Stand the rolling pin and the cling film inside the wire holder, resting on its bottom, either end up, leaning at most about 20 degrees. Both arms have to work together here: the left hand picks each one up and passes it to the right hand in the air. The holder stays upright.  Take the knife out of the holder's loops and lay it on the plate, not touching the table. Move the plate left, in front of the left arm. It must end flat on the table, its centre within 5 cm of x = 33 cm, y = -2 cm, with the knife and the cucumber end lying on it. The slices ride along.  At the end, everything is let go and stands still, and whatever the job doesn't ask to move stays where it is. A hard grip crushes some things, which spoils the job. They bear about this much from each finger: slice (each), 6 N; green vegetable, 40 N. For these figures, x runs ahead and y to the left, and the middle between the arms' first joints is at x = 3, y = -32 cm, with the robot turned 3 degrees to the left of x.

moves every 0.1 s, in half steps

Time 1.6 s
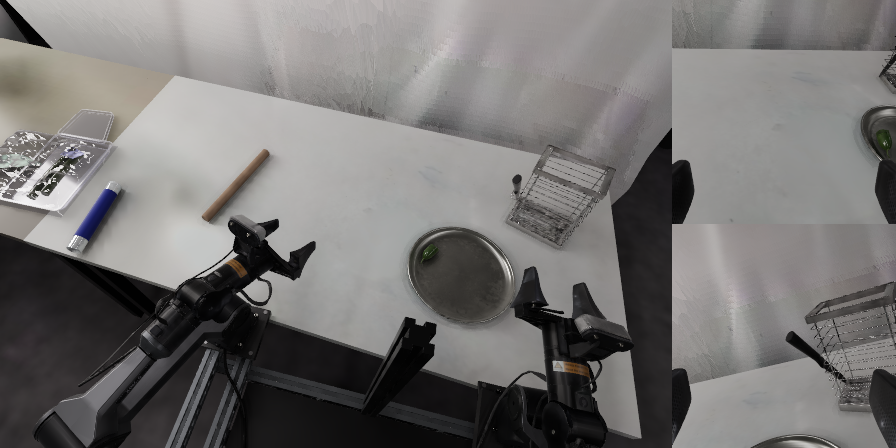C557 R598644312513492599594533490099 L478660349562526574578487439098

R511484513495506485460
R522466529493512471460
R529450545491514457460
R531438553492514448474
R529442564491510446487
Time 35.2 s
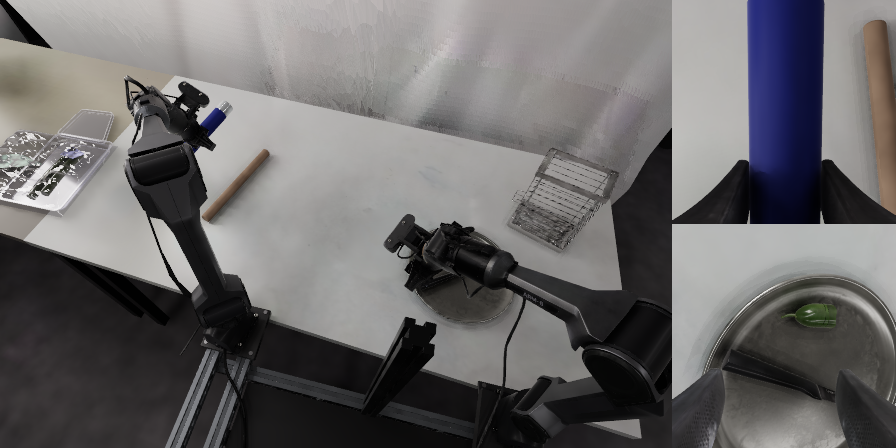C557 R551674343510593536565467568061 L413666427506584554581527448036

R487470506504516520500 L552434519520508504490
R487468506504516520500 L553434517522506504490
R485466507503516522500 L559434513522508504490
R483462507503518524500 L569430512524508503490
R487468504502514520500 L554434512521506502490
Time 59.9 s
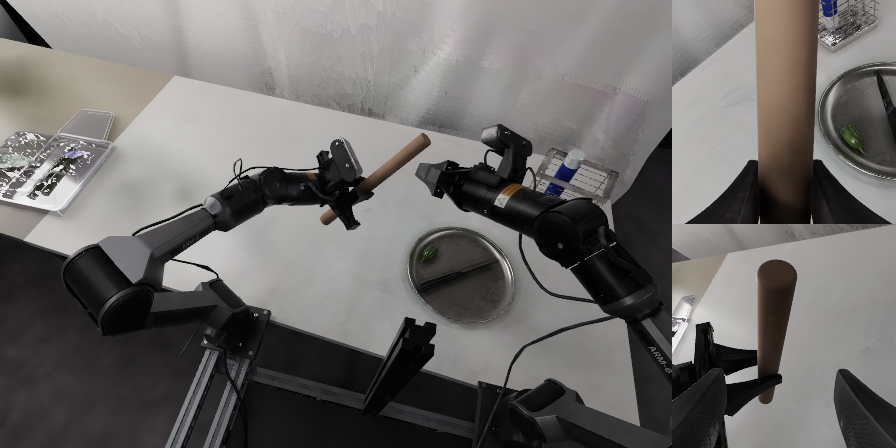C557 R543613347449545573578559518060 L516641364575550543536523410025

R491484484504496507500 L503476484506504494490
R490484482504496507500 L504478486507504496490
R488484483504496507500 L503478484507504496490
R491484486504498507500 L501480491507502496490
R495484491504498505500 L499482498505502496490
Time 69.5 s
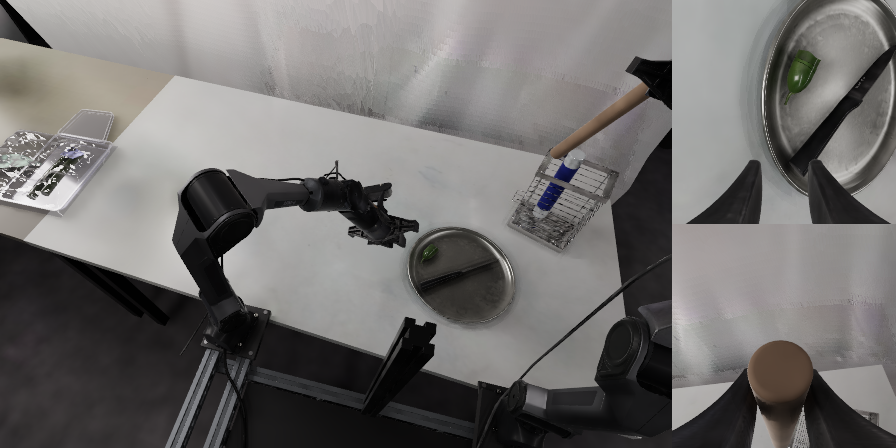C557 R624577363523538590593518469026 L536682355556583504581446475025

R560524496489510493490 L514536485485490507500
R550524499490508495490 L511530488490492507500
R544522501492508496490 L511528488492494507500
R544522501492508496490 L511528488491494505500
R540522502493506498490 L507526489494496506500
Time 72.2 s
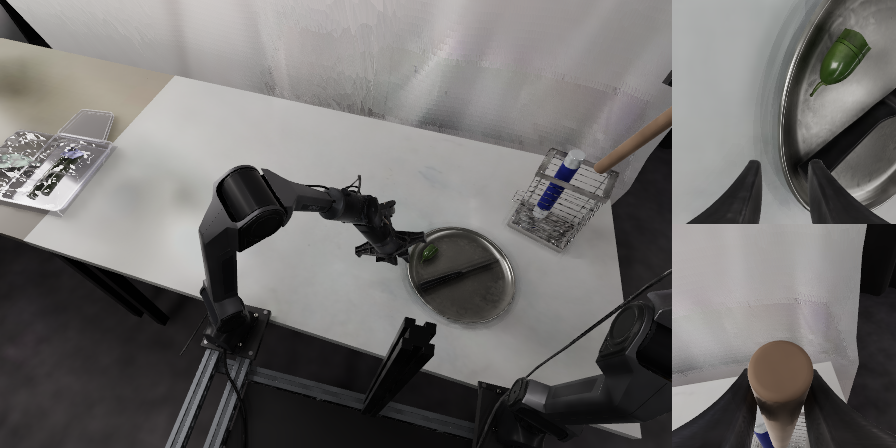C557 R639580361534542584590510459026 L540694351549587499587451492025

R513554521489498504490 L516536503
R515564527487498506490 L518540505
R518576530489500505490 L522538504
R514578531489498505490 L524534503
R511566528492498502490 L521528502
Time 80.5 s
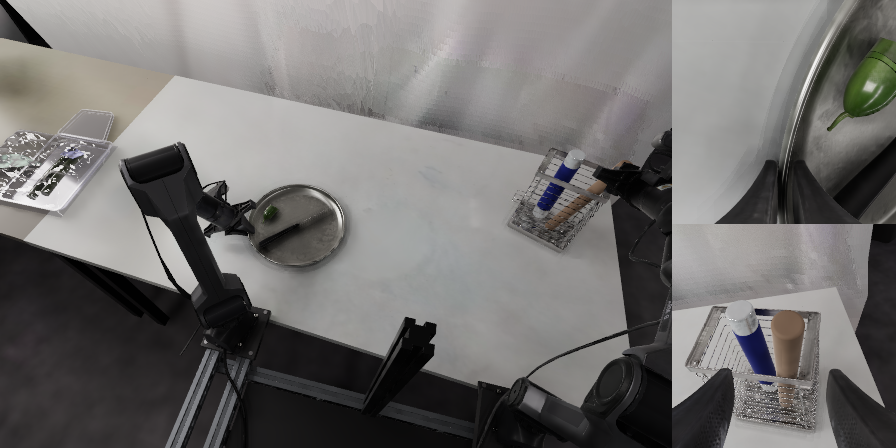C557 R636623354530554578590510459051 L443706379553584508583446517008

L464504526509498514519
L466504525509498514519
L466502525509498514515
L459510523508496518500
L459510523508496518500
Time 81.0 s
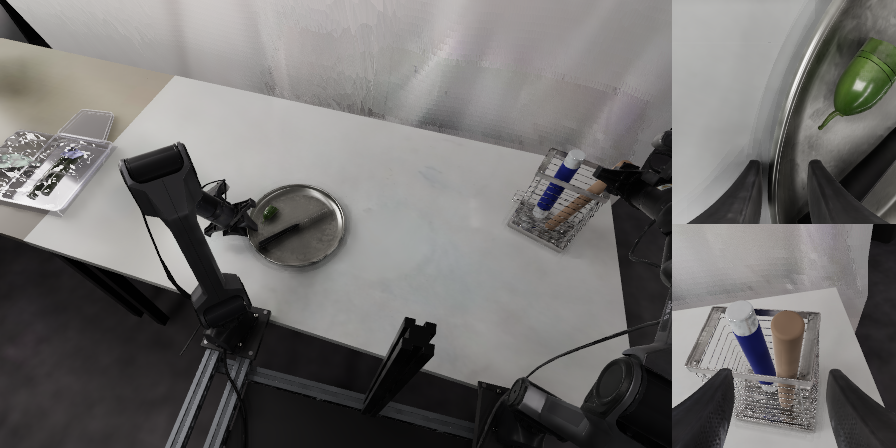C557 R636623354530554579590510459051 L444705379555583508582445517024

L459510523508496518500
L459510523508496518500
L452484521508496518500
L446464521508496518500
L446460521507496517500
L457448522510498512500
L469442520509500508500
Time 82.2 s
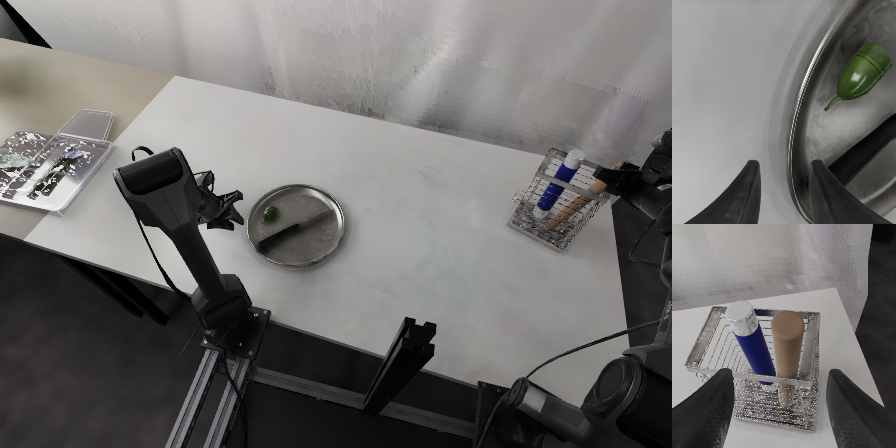C557 R636623354530554579590510459051 L436697378550586508585450519026

L479458519510500505500
L479460519511500507500
L479462519509500508500
L481468519509500508500
L483474518508500506500
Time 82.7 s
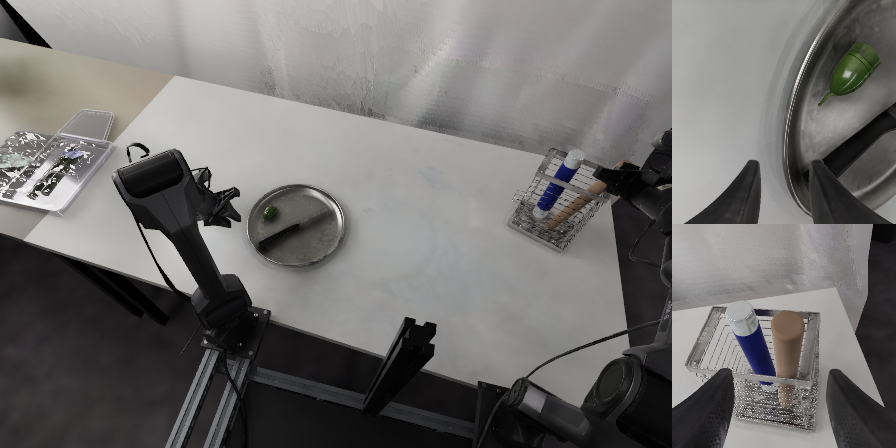C557 R636623354530554579590510459051 L435694378550586508585450518026

L485476517508500506500
L485476519509500508500
L483476520511500507500
L486482517508500506500
L492490509
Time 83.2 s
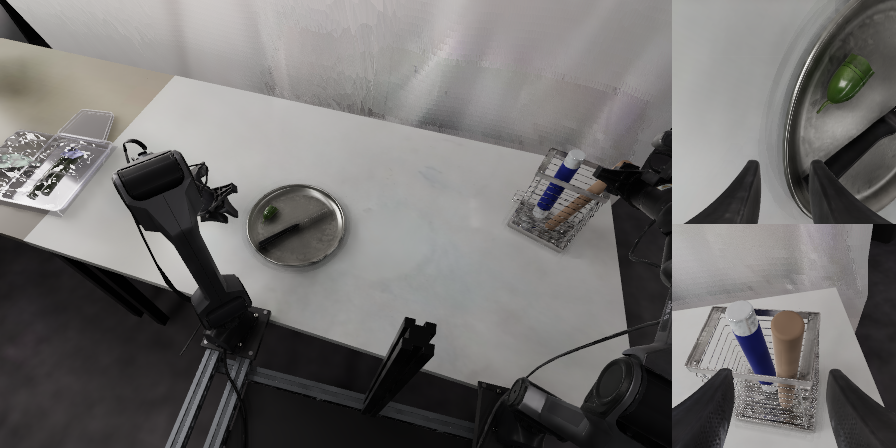C557 R636623354530554579590510459051 L433692380547587511586451517026

L497496503
hold
hold
hold
hold
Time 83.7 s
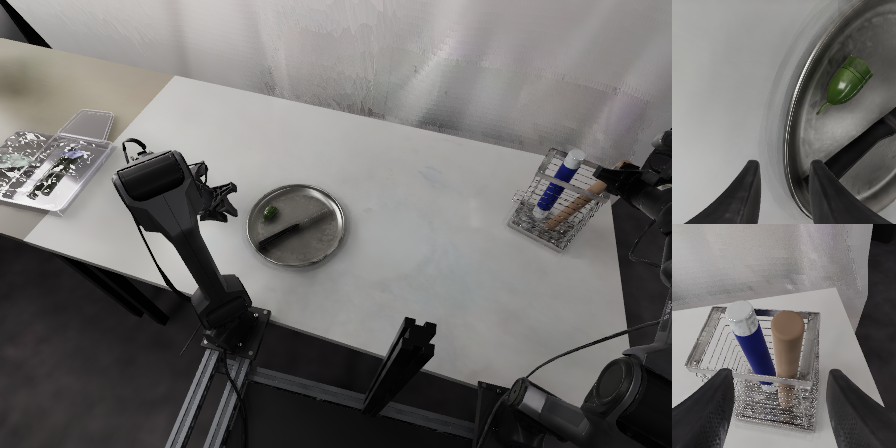C557 R636623354530554579590510459051 L433691381547587512586452517026

hold
hold
hold
hold
hold
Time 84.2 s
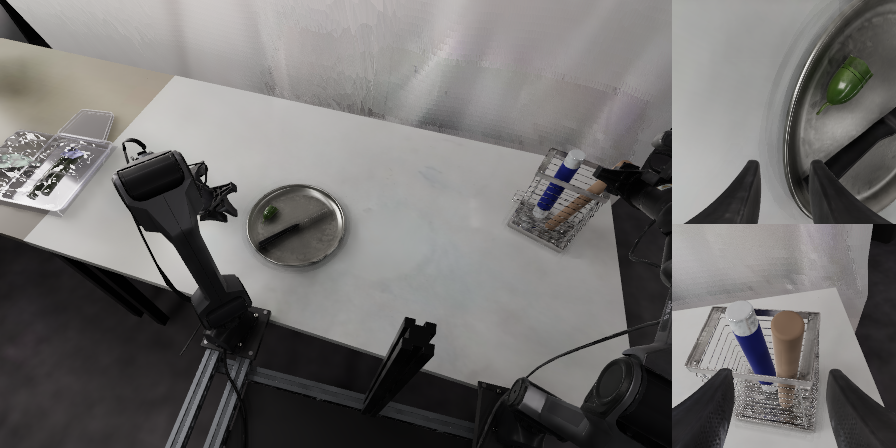C557 R636623354530554579590510459051 L433691381547587512586452517026

hold
hold
hold
hold
hold
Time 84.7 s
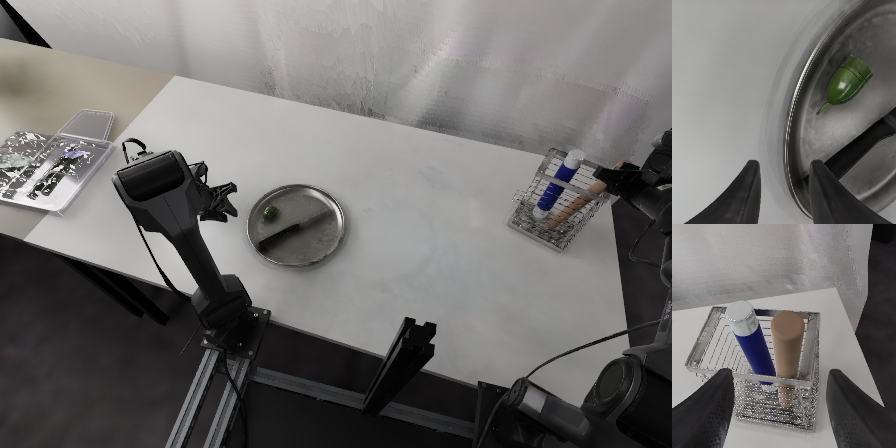C557 R636623354530554579590510459051 L433691381547587512586452517026

done
